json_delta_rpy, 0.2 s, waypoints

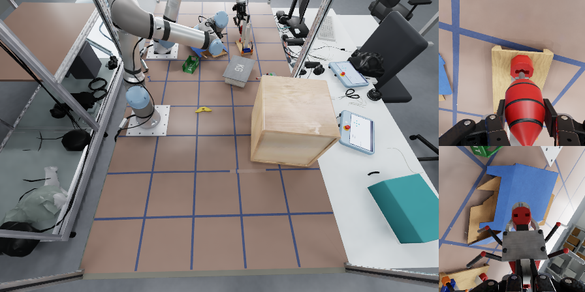R 435 164 280, -11 77 -63, -54 48 69, 11. L 666 474 123, 13 -44 -89, 96 29 0, 45. Camera 421 -1124 993, 3 49 -87, 100 -3 2

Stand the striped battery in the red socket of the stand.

{"right": {"position": {"x": -0.2, "y": 0.1, "z": 0.0}, "grip": 0.00}, "left": {"position": {"x": 1.5, "y": -4.1, "z": -3.3}, "rotation": {"roll": -0.2, "pitch": -0.4, "yaw": -0.5}, "grip": 0.04}}
